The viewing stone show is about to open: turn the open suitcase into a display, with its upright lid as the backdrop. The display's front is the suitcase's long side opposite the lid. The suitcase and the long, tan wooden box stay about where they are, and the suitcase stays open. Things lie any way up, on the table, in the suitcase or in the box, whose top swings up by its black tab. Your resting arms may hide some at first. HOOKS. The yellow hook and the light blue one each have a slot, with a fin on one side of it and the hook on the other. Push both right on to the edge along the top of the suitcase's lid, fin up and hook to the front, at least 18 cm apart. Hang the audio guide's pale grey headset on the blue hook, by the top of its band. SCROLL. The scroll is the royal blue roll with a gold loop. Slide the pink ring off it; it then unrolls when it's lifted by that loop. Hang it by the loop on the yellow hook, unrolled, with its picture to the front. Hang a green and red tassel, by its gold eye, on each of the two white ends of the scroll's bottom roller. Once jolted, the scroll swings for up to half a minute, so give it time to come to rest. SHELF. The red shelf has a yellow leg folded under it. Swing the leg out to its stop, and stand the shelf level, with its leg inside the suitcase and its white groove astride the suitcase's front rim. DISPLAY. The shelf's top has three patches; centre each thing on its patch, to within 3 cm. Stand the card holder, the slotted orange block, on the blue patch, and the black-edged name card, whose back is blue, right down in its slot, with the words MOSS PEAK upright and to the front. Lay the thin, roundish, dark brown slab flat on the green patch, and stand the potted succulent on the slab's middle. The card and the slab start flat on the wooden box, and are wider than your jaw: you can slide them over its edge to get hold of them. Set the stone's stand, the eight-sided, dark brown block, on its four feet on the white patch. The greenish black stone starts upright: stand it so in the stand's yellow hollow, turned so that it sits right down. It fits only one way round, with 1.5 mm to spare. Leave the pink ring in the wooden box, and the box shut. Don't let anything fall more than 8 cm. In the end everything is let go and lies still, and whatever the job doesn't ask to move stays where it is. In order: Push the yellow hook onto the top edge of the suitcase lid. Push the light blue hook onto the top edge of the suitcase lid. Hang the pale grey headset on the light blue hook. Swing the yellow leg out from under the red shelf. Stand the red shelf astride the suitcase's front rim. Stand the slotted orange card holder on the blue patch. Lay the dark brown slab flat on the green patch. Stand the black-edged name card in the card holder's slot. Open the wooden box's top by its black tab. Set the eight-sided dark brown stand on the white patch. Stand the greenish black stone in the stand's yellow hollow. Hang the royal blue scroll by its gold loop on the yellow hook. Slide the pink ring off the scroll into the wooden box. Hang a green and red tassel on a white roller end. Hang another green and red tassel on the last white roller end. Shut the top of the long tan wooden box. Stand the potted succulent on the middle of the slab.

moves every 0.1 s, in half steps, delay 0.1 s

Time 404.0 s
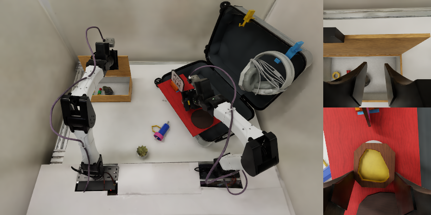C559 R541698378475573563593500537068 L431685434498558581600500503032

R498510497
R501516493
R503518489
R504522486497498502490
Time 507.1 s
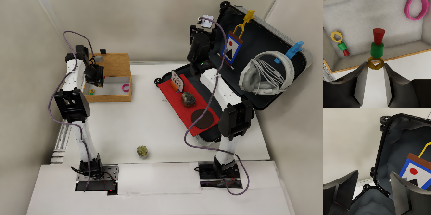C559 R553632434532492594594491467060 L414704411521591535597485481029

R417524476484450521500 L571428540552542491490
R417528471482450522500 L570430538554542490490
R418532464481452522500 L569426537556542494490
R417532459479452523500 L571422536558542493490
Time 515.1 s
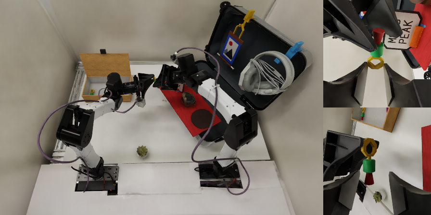C559 R497672386428556541568567529054 L492669394598498522504599490029

R487484505
R487486505
R487486505
R487486505
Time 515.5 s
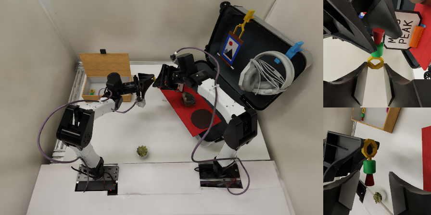C559 R497672386428555542568567529054 L492669394598498522504599490029

R489488504
R495494503
hold
hold
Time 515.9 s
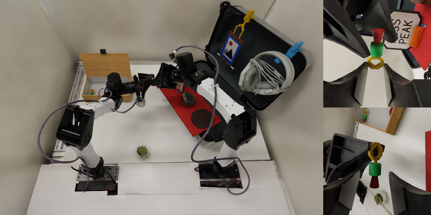C559 R495670387427554542567567531054 L492669394598498522504599490029

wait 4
R500500500502498495500
R500500500501496490500
R500502500501498490460
R503510494500496491460
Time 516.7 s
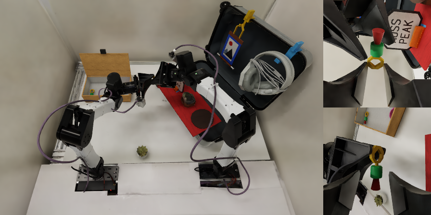C559 R494668389427553543567567532042 L492668394598498522504599490029

R507518487495496491460
R500512479495494496480 L502504499
R500512479495494496481 L502504499
R500512479495494496481 L502504499
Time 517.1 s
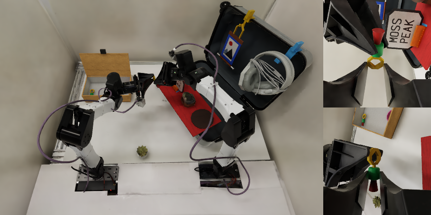C559 R495669389429554545569565531019 L492668394598498522504599490029

R499512482495494496490 L502504499
R499512482495494496490 L502504499
R499512482495494496490
R499512482495494496490
R499510482495494496490
R500510484496494498490
R498508485496494498490
R498508485496494498490
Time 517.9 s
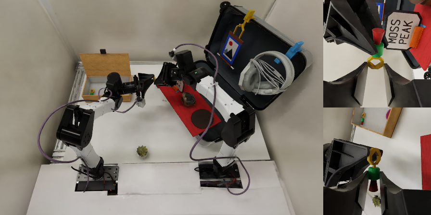C559 R495669389429555544570564531019 L492669394598498521504599490029

R498508485496494498490
R498506485496494498490 L499500503501498497520
R498506485497494499490 L499498503501498497520
R497506486497496499490 L499498503501498497519
R501494506 L499496498
R509488525505510504490 L502498495
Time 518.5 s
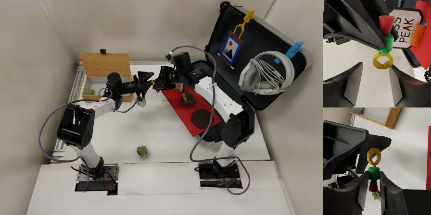C559 R494672384428559537569564534019 L492669395597498523505599490048

R509488527505510504490 L501498493
R507488524505508504490 L501500493
R506488522505508504490 L473500490
R506490522505508504490 L448502486501502502500
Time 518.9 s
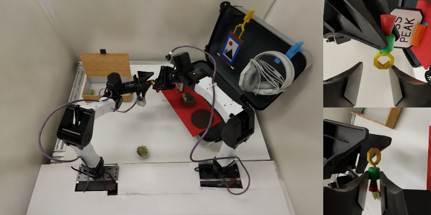C559 R494671384428558538569564534019 L492668395597497524506599490048

R504492519505508504490 L425504481
R500496509 L417498476
L441488481496502500500
R500502496 L466488492487500498500
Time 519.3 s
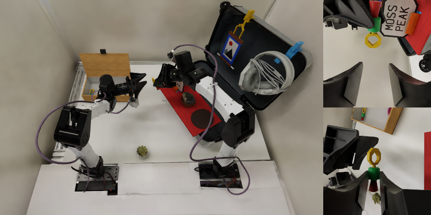C559 R495670387428556542569565532019 L479671395596498527505599489048

R512490516505506502490 L476500511473494497500
R521480537513514502490 L475510528459488496500
R533470562521522504490 L466514538454482496500
R542462578526528506490 L464510546454478496500
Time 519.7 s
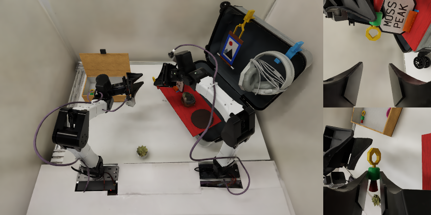C559 R496670391430554546570564531019 L477672397595500530508597476048

R538462571524526505490 L468512541461478497500
R539458570526528506490 L467516539459478496500
R540454571527530508490 L465520540459478496500
R537456566526528506490 L466518538461478497500
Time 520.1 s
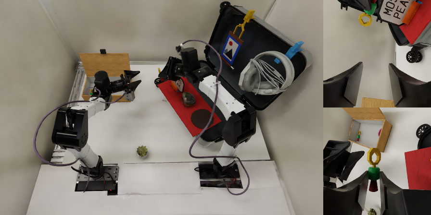C559 R502666402436547561573562528019 L473674402592503538513591461048

R547456570526530506490 L463520540461478497500
R552456572527532508490 L463526540459476496500
R548460565525530507490 L465526536460478495500
R555468568525532507490 L462526535459476496500
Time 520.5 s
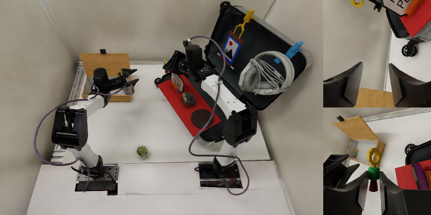C559 R509662412445538575575561524019 L469676407588508546519584450048

R557466571525534507490 L460528534459476496500
R553472564522530506490 L462524531463478496500
R559478568522534506490 L458526531463476496500
R564490572519536505490 L458528528460474495500
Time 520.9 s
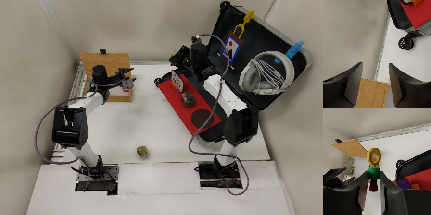C559 R517657420456528585577561519019 L464679411583514554527575440048

R558500566516534505490 L462524526463476496500
R564508569515536506490 L459522525463474496500
R568518572515538506490 L455524526462474494500
R563524567512534505490 L457522522465476495500
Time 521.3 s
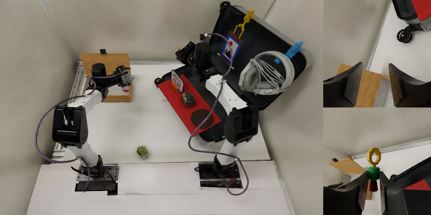C559 R526655429470519594577562512019 L460682415577521560536565433048

R569528569512536505490 L455524521465474495500
R574528566513538507490 L454524519465472495500
R567524558513534507490 L459520516468474495500
R571530556513536507490 L454520517468472495500
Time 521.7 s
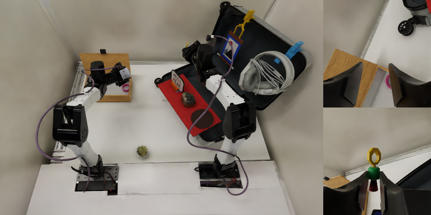C559 R537658437486513598577564503019 L454685418570528566546553429048

R575532556516538507490 L452522516465470495500
R567532549513534507490 L455520514469474494500
R572542546514536508490 L451520511468472495500
R576544544515538510490 L449522511468470495500
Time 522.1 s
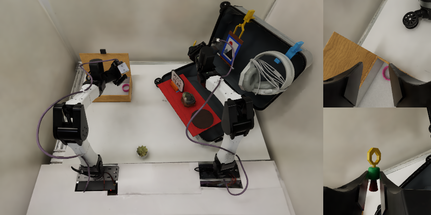C559 R547662443502506600574567495019 L449688420562535570556543429048

R566540536512534509490 L454518508470472496500
R568550535513536511490 L451518507470470496500
R571556531514538513490 L447520504469468497500
R560552526513534511490 L454516503473472497500
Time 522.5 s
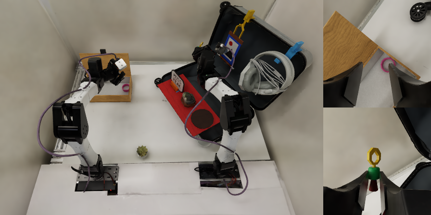C559 R556667448518499598570571488019 L443690421553544573566533433048

R566564523513536511490 L449516504473470497500
R568566519514538513490 L447518500470468496500
R561558514514534513490 L452514500475472496500
R544546509509524508490 L444516499473466497500
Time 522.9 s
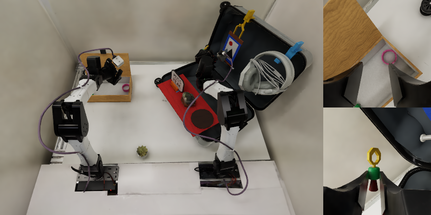C559 R565675451534495594563576481019 L437693422543552574576524440048

R525528504505514504490 L440518495469462499500
R513512502504508502490 L433520495467458498500
R506512503 L426520491465454499500
R505518504 L422524484465452499500
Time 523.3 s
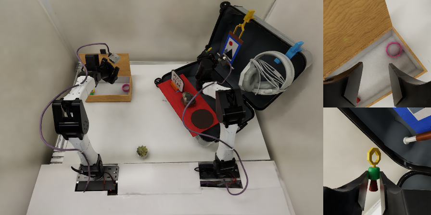C559 R568676451540492591560578481020 L429696423530561574586516452048

R503522505 L422526480464450502500
R500524504 L423526477465450504500
R500522504 L423526474465450504500
R499514503 L421526471465450506500
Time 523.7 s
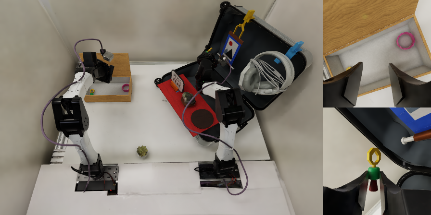C559 R568678451541493591560578480020 L419699421512571569595511471048

L420526467465450508500
L418528461465452511500
L418530457464452513500
L421532453463456516500
